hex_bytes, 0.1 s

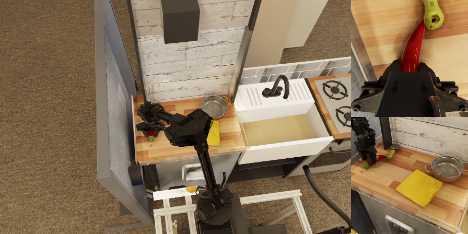R -92 889 450, 1 100 -2, 100 -1 -1, 25. Camera 913, 0 86 50, 100 1 0

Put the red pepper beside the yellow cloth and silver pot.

7C486878980C810808CA0
